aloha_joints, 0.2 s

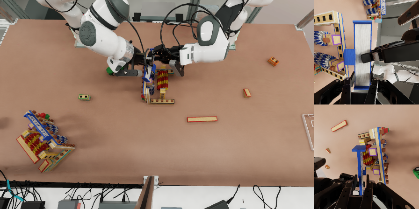R joints 19 14 24 -108 32 123 33, 407 -23 295, -27 47 -84, -22 -88 -42, 28. L joints -6 8 -34 -128 -85 128 31, 356 -5 293, -22 -88 -41, 0 -42 91, 44. Camera 839 24 935, -32 0 -95, -1 100 0
[-0.110, 0.145, -0.597, -2.229, -1.487, 2.233, 0.542, 0.50, 0.330, 0.236, 0.413, -1.882, 0.553, 2.148, 0.576, 0.32]

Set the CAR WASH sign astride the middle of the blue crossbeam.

[-0.110, 0.145, -0.597, -2.229, -1.487, 2.233, 0.542, 0.05, 0.332, 0.239, 0.407, -1.871, 0.552, 2.140, 0.577, 0.32]
